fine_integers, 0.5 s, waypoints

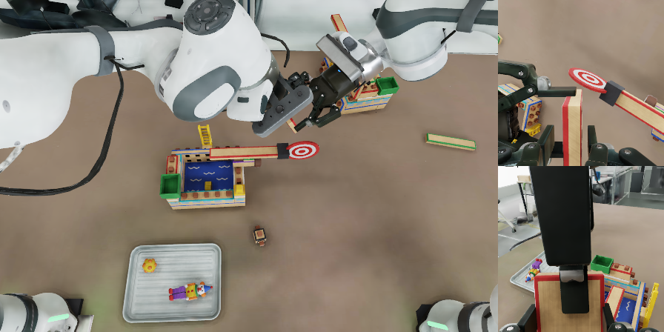R 448 -95 305, -45 78 -44, 87 49 -1, 63. L 447 -80 327, 23 -38 -90, -45 78 -44, 36. Camera 11 -1 904, 45 0 -89, 2 -100 1
44783,-9529,30462,-10551,-18046,-6478,6315,44704,-8010,32673,-7616,28445,-6619,3594

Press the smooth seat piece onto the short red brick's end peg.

44818,-9519,30430,-10490,-18073,-6428,2364,44407,-7903,32899,-7685,28432,-6796,3569
